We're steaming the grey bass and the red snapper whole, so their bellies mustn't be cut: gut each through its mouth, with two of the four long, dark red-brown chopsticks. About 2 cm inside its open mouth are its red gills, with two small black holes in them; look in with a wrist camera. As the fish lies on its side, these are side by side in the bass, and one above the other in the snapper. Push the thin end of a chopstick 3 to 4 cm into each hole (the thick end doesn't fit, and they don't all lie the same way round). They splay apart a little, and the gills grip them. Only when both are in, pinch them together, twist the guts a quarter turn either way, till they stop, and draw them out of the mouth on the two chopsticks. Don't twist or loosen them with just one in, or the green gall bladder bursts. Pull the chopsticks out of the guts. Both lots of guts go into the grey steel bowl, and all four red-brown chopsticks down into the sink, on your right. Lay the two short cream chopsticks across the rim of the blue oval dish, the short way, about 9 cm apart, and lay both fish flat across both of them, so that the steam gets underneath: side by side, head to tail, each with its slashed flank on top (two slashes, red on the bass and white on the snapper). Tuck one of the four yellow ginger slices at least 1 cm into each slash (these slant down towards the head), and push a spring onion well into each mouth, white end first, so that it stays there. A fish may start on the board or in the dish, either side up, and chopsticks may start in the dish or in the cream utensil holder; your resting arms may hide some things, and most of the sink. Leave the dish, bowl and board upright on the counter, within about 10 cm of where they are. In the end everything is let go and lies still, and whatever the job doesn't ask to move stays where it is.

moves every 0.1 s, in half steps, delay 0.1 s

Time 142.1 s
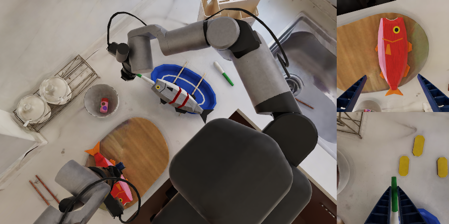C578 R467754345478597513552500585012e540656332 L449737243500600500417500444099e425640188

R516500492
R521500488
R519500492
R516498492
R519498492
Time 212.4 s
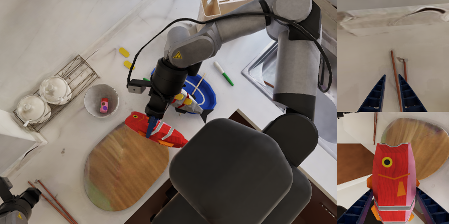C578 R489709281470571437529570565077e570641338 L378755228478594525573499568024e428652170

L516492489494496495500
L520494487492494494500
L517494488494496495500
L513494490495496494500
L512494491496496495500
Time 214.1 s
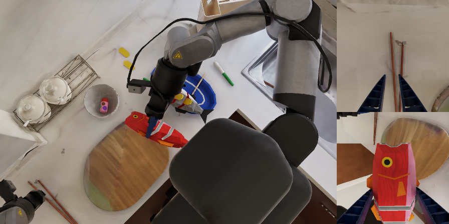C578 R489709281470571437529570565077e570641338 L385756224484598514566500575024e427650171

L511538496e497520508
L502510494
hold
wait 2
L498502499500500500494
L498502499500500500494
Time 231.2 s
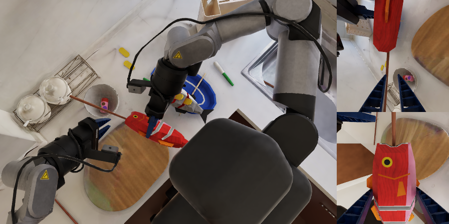C578 R489709281470571437529570565077e570641338 L453708286545570555488566426021e425658181

L464526485483470490500e502506487
L459530482480466487500e502506487
L456532479480464487500e504508485
L452534474478460486500e505508484
L452536471476458485500e505508484
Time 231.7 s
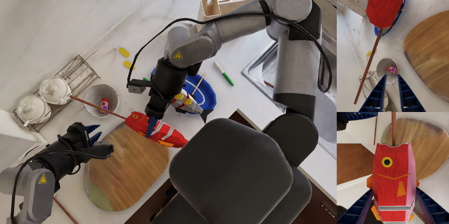C578 R489709281470571437529570565077e570641338 L443715281536576555521550416021e426660178

L448538469476456485500e506508482
L448540466478452486500e506506479
L446540462478450486500e507506478
L447540458478448483500e507506480
L446540455478446483500e507506480
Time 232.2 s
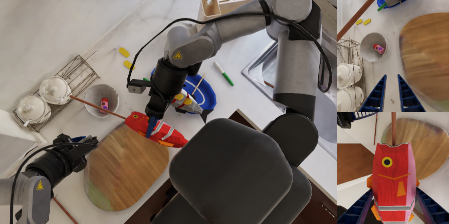C578 R489709281470571437529570565077e570641338 L430726272524582551563527427021e427662174

L446540452478446486500e507506480
L446540449478446486500e507506480
L446538445480444487500e507506480
L448538443480442490500e508504479
L452536441480444490500e507504480
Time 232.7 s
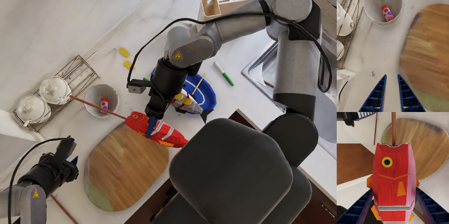C578 R489709281470571437529570565077e570641338 L417736259510590543594506467021e429663169

L454534441483446490500e509504482
L454530441484444491500e509502482
L456530439485446494500e509502482
L457526440486448495500e508502483
L462524441488450496500e508500483
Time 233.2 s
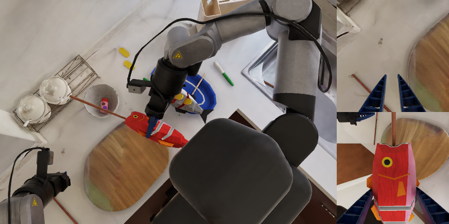C578 R489709281470571437529570565077e570641338 L406744244498595532599496517021e431664165

L463522442490452497500e506500485
L466520445490456497500e507500488
L470518447490460497500e506500489
L473514452493462500500e506500489
L475512456493466500500e506500489
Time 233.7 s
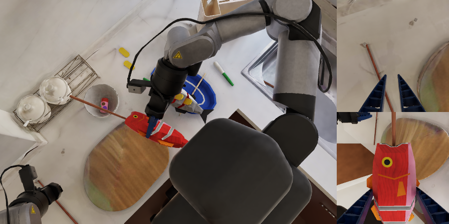C578 R489709281470571437529570565077e570641338 L399748232491597522586497551021e432664161

L480510463494472501500e503500492
L481508468496476502500e503500492
L486506475496480502500e504500495
L490504483497486500500e501500498
L494502488498492499500e501500498
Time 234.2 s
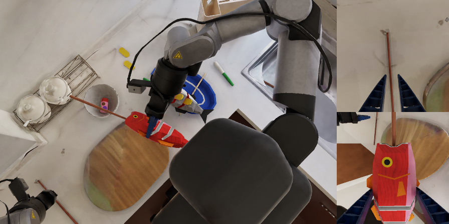C578 R489709281470571437529570565077e570641338 L395750224485598515572500570021e434664159

L496500492e500498500
hold
hold
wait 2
L498528499e502516504
L498580496e503542512
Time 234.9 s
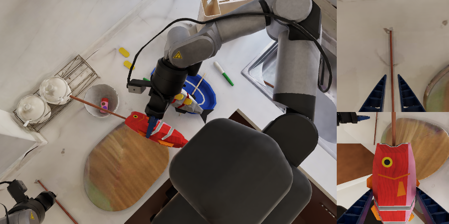C578 R489709281470571437529570565077e570641338 L394752223485598515570500571021e434665160

L505594496e505550514
L508552496e504528508
L502510501
hold
hold
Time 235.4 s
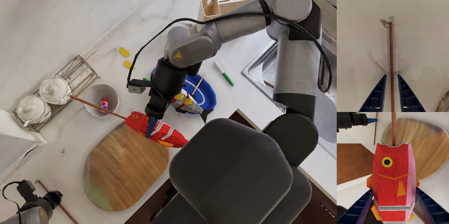C578 R489709281470571437529570565077e570641338 L395764222486598514570500571021e434671161

hold
L499502502
L499504502
L500504500
L500506500
L500506500
L503508500
L503508500
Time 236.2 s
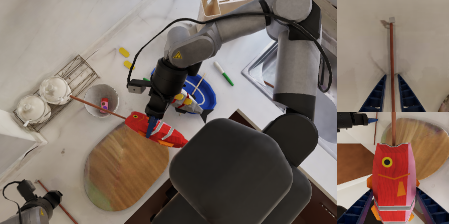C578 R489709281470571437529570565077e570641338 L394765223485598515570500571021e434672162

L503510500
L500500500
L500500500
hold
hold
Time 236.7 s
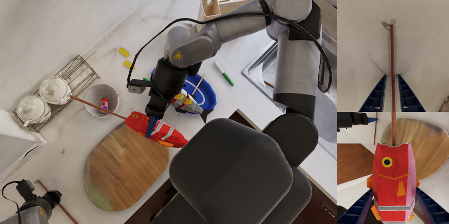C578 R489709281470571437529570565077e570641338 L393765223485598515570500571021e434672162

hold
L503500500
L502498501500500500494
L500498500502500501494
L500500500502500501490
L501500498500500500491
L500500500500500500493
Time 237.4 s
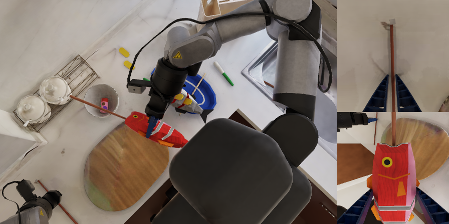C578 R489709281470571437529570565077e570641338 L394765223485598515570500571007e434671162

L500500500500500500495
L502500501500500500495
L502500501500500500495
hold
L500462500500500500504
L500426500
L493408502
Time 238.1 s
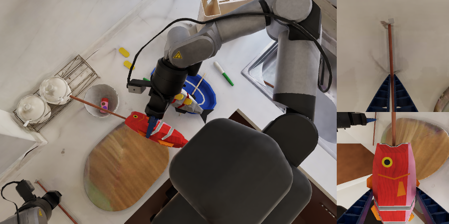C578 R489709281470571437529570565077e570641338 L394758222486598515570500571005e434667161

L498410503
L498410503
L496408502
L496408502
L495408504
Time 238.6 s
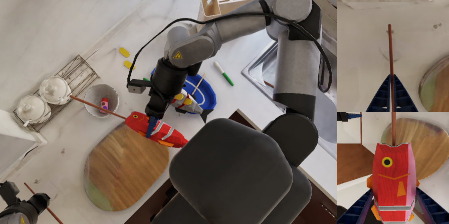C578 R489709281470571437529570565077e570641338 L394735222486598515570499572005e433655158

L496446505
L498482503
hold
hold
hold
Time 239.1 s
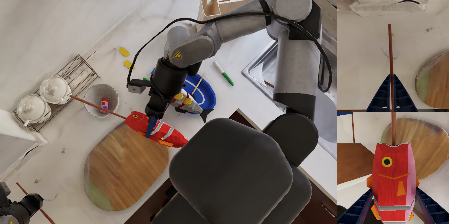C578 R489709281470571437529570565077e570641338 L394728223485598515570500571005e433649158

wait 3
L500498503e499500502
L501500506500504500500e499502502
L503500510500510500500e498504503
L506502512501514498500e498506503
L507500518504516498500e496506505
L508500523504520498500e495508506
L510500527506524499500e496510509
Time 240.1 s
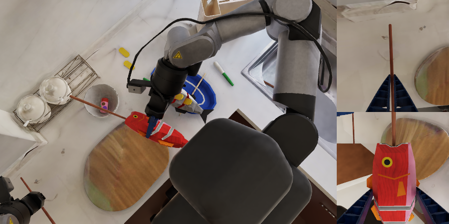C578 R489709281470571437529570565077e570641338 L395728227488598519579498561005e433651159

L512500531506528499500e494510511
L514498535506530499500e493510512
L514498541507534500500e492512514
L516498542509536502500e492512514
L518496546509538502500e492512517
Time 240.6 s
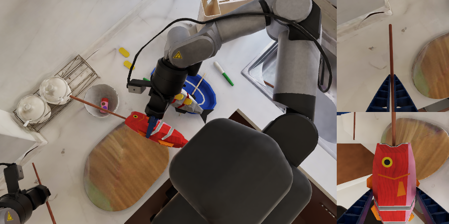C578 R489709281470571437529570565077e570641338 L399728236495596527594495534005e431653162

L520494547510542503500e490514520
L522492551512544504500e492514521
L522492554512544504500e490512523
L525490556514548505500e490512527
L525486556514550508500e490510527
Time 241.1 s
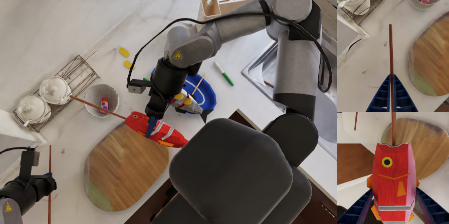C578 R489709281470571437529570565077e570641338 L405726249505593537600498491005e429656167

L527486558514548508500e490510527
L527484560516550509500e490510530
L530482560517550510500e490508530
L532480561519550512500e491506528
L533478560520552513500e492506531
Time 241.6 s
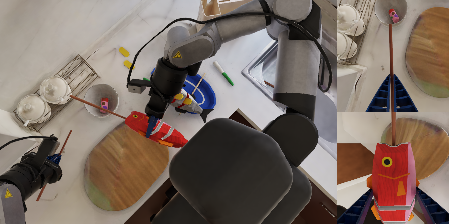C578 R489709281470571437529570565077e570641338 L413722264517587546584512447005e427659174

L534478558520550513500e493506532
L534476555519548514500e492504534
L535476556521550516500e494502535
L536474555521548516500e494500535
L536474552521546516500e495500534
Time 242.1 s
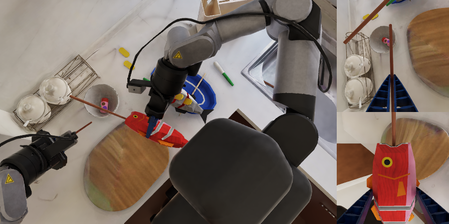C578 R489709281470571437529570565077e570641338 L422716278528581552548535419005e425660182

L536474549521546516500e495498534
L535474546521542516500e496498532
L536474545521540516500e497496530
L536474542521540516500e497496530
L533476540519538514500e497496530
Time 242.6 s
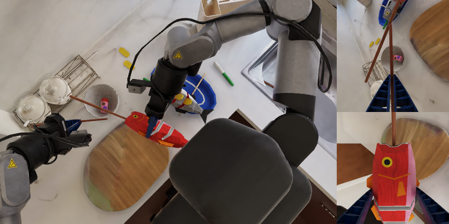C578 R489709281470571437529570565077e570641338 L432709290538575554507556417005e424659190

L531476536519534514500e498494529
L529478532518532513500e499494524
L528480529516530512500e499494524
L526482525514526511500e500494523
L523484522514522511500e501496518
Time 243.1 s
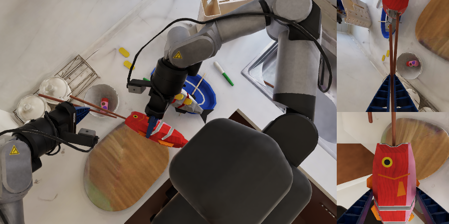C578 R489709281470571437529570565077e570641338 L440703298545571554477567430005e424658196

L520486520513520510500e501496516
L518488516510516507500e501496516
L513492512508512506500e500496513
L508494509506510505500e501496508
L506498505502506504500e500498507
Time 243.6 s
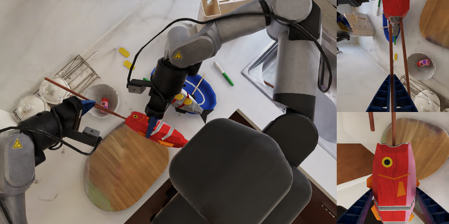C578 R489709281470571437529570565077e570641338 L443700301548569554464571440005e424657199

Le501498506
hold
hold
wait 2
L505510506
L510520513500500497500
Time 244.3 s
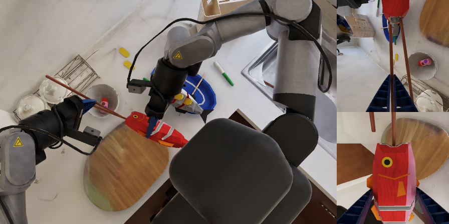C578 R489709281470571437529570565077e570641338 L444701302547570554462571441005e424657200

L512524514
L512528511
L516520502
L520510493
L514506491
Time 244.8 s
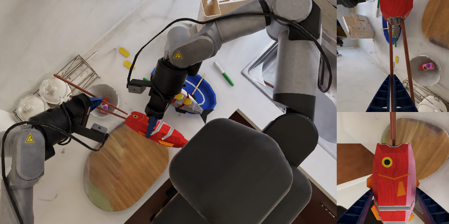C578 R489709281470571437529570565077e570641338 L449705304548569554463572441005e424659201

L506506495
L505504494
L508502493
L508504493
L508504493
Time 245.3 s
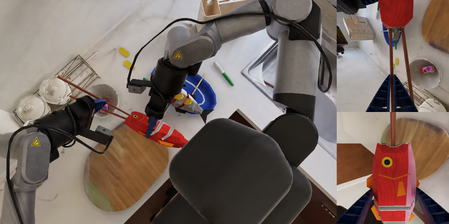C578 R489709281470571437529570565077e570641338 L451705303548569554463572441005e424659200

L508504493
L505504494
L501504496
L498504499
hold
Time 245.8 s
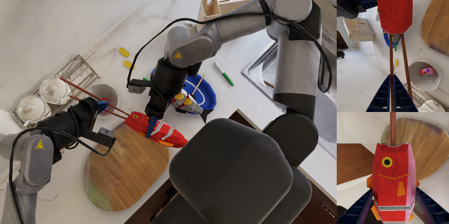C578 R489709281470571437529570565077e570641338 L453705302548569554463572441005e424659198

hold
L498502499500498500500
hold
L501504496
L504504495
L505504496
L506502495
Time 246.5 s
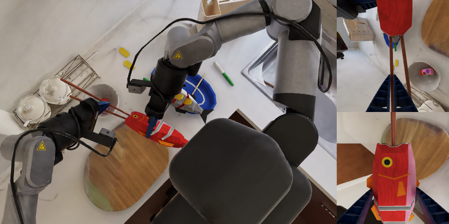C578 R489709281470571437529570565077e570641338 L453706302548569554464572441005e424659197

L508502493
L508502493
L504502495
L505502496
L506502495
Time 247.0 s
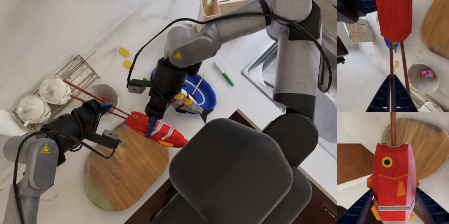C578 R489709281470571437529570565077e570641338 L455706300548569554464572440005e424659196

L509504494
L505504496
L506502495
L506502495
L508502493
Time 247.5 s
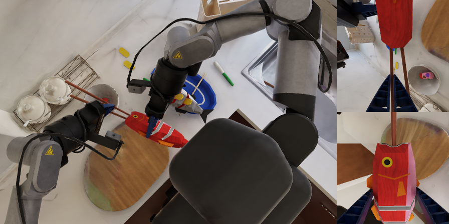C578 R489709281470571437529570565077e570641338 L458706299548569554464572441005e424659195

L504502495
L504502495
L506502495
L510502493
L506502495
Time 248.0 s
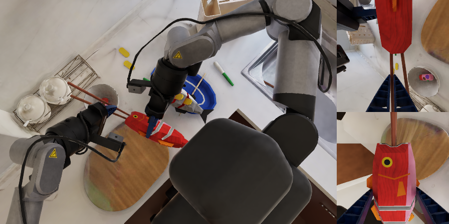C578 R489709281470571437529570565077e570641338 L459706298548569554464572440005e424658194

L506504495
L509502494
L510502493
L506502495
L502504497
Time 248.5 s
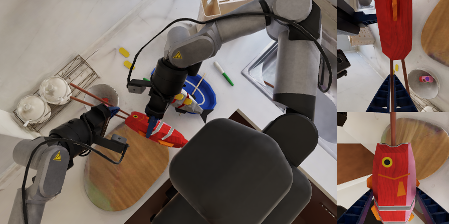C578 R489709281470571437529570565077e570641338 L461706297548569554464572441005e424658194

hold
hold
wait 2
L498500499497498500514
L498500499499498502506
hold
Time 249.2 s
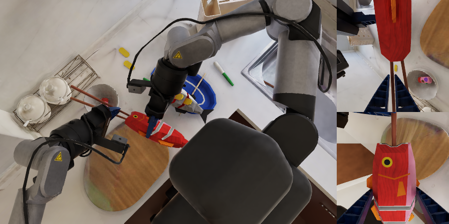C578 R489709281470571437529570565077e570641338 L461707297547570554464571439014e424658193

hold
hold
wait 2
L496490492
L492480484
L481492486498496496533
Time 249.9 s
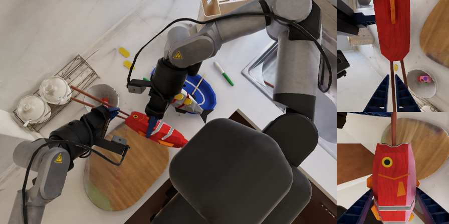C578 R489709281470571437529570565077e570641338 L460705295547570554464571440012e424657192

L473510490496490489533
L479512494496492492520
L491502498
L504506508
L509514512
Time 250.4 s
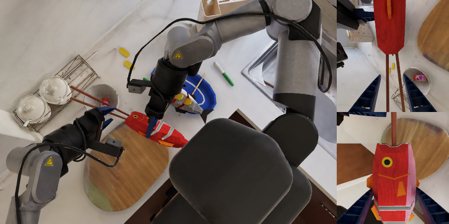C578 R489709281470571437529570565077e570641338 L457706294548569555469571437044e424658190

L510516513
L507508508
L505506506
L504508508
L507510508
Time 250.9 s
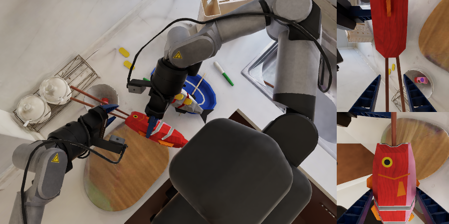C578 R489709281470571437529570565077e570641338 L459709296548569555469571437044e424659192

L504508508
L504506508
L504506508
L504506505
L502502504500500500494
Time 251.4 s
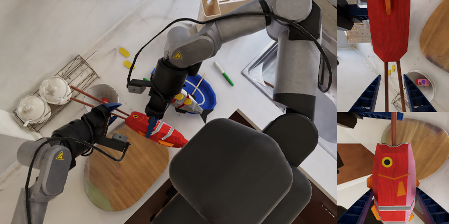C578 R489709281470571437529570565077e570641338 L461711298548569554469571437044e424660194

L500500503500500500494
L499500502500500500488
L499500502500500500488
L500500500500500500488
L500500500500500500488
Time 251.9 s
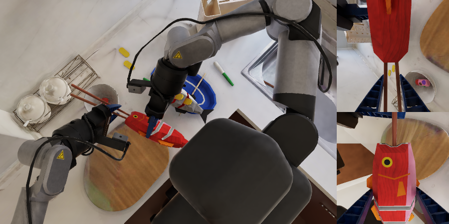C578 R489709281470571437529570565077e570641338 L461711298548569555469571437026e424660194

L500500500500500500488
L500500500500500500488
L500500500500500500489
L500500500500500500490
L500500500500500500491
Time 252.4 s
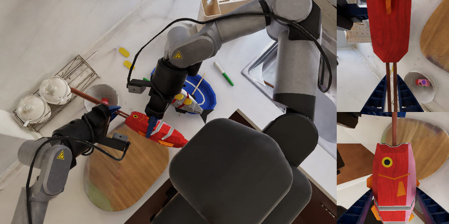C578 R489709281470571437529570565077e570641338 L461711298548569555469571437017e424660194

L500500500500500500494
L500500500500500500494
L500500500500500500504
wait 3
R500498500485500506490 L502498501515500494500
R500498500470500513490 L500498503528500486500
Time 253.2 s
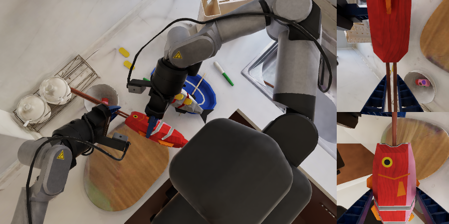C578 R489709281469568434526573563077e571644338 L461710299549566558470575441017e425663192

R501500498465502514490 L500502500530500483500
R500500497466502515490 L501502498530500483500
R501500498468502513490 L500502500530498483500
R500500500466502512490 L498502499529498482500
R498500499465500514490 L498500499529498482500
